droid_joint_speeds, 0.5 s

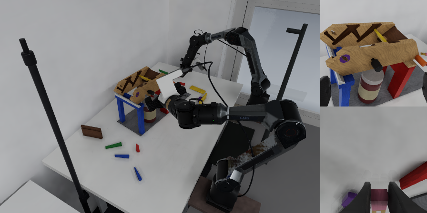R joints -14 123 -89 23 54 108, 457 -340 46, 24 25 -94, -71 71 1, 15. L joints 15 61 -43 -82 53 81, 309 201 294, 75 -59 -29, -55 -81 21, 88. Camera -27 787 775, 38 -68 -63, -87 -49 0

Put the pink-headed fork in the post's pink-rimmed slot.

[0.10, -0.04, -0.09, -0.26, 0.01, -0.06, 1.00, 0.00, 0.00, 0.00, 0.00, 0.00, 0.00, 0.00]
